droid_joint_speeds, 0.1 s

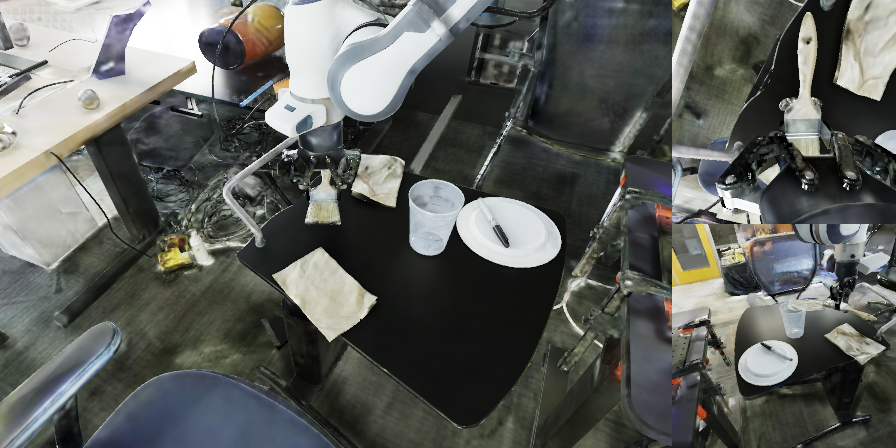R joints -9 55 17 -84 -20 137 -100, 703 60 63, 0 0 -100, -91 -42 0, 53. Camera 406 595 566, 33 -65 -69, -90 -44 -2

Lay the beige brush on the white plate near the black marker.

[-0.02, -0.10, 0.00, -0.13, 0.01, 0.03, 0.01, 0.85]
